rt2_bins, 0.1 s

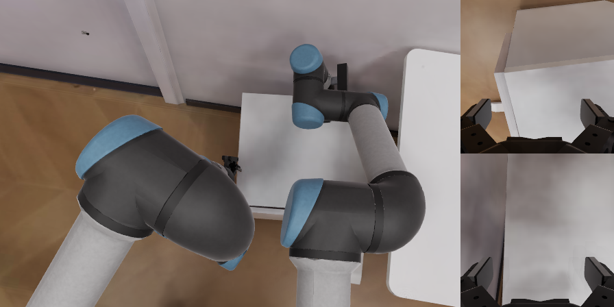R 799 -151 -240, -2 -41 -91, -99 -10 6, 85. L 504 85 -195, 8 -33 -94, 100 1 8, 85. Camera 320 69 989, 23 4 -97, 16 -99 0

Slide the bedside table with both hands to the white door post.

0 128 128 128 128 128 128 1 128 125 125 128 128 131 0
